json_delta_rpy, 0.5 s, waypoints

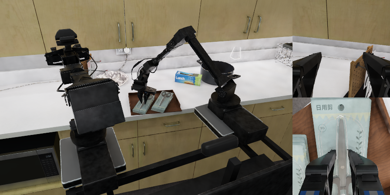R 437 -79 34, -1 7 -100, 68 73 4, 19. L 294 311 466, 100 7 5, 7 -100 -1, 65. Camera -591 313 747, 79 -32 -53, -37 -93 0

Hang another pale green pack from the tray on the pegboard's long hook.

{"right": {"position": {"x": 1.5, "y": 0.1, "z": 14.4}, "rotation": {"roll": 0.1, "pitch": -0.3, "yaw": -0.1}, "grip": 0.19}, "left": {"position": {"x": 0.0, "y": 0.0, "z": 0.1}, "rotation": {"roll": 0.1, "pitch": -0.1, "yaw": 0.0}}}
